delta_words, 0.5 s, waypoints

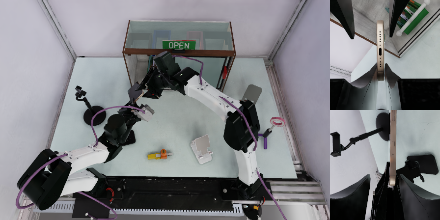R -114 736 526, -67 65 35, 61 76 -23, 40. L -151 774 504, 33 5 94, 62 75 -25, 9. Camera 955, -2 86 51, 100 2 0

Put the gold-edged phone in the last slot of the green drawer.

R left 7 down 19 away 5 tipnear 1 tipright 1 close 40 L left 2 down 1 away 1 tipaway 0 close 9
